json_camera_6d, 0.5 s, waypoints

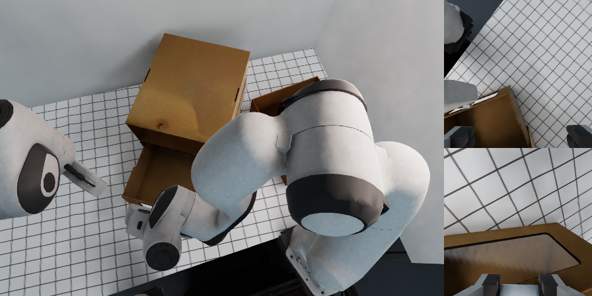R -183 200 854, -21 -9 97, -92 -31 -23, 32. L -340 57 670, 0 36 93, -82 -53 21, 78. Camera 998, 0 -36 -93
{"right": {"position": [-0.183, 0.200, 0.854], "rotation": [-0.327, 0.945, 0.019, -0.920, -0.314, -0.233], "gripper": 0.032}, "left": {"position": [-0.340, 0.057, 0.670], "rotation": [-0.570, 0.765, -0.298, -0.821, -0.530, 0.211], "gripper": 0.078}}

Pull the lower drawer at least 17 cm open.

{"right": {"position": [-0.189, 0.207, 0.854], "rotation": [-0.349, 0.937, 0.013, -0.916, -0.338, -0.217], "gripper": 0.026}, "left": {"position": [-0.340, 0.057, 0.670], "rotation": [-0.571, 0.765, -0.298, -0.821, -0.530, 0.211], "gripper": 0.078}}
